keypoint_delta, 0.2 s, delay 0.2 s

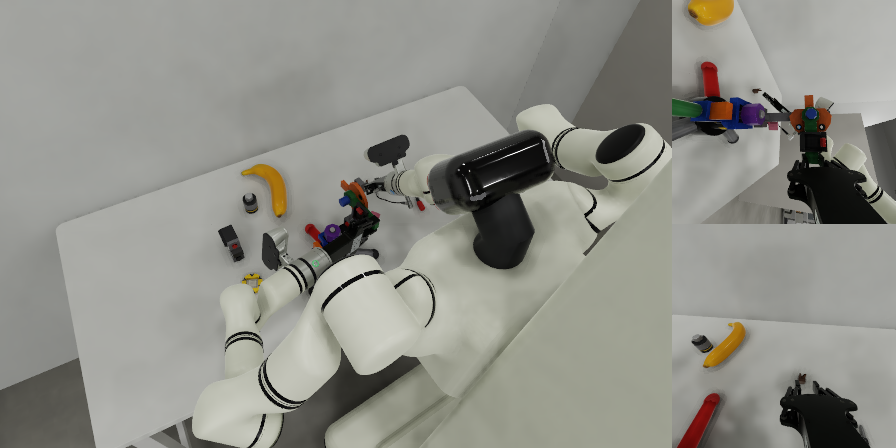R 95 966 769, -31 74 59, 88 -2 48, 27. L 72 818 541, 72 17 67, 13 -99 11, 22. Camera 1035, 0 83 56, 100 0 0

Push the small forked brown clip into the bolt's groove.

R499519501496499499504500502 L500500500497523498502479502
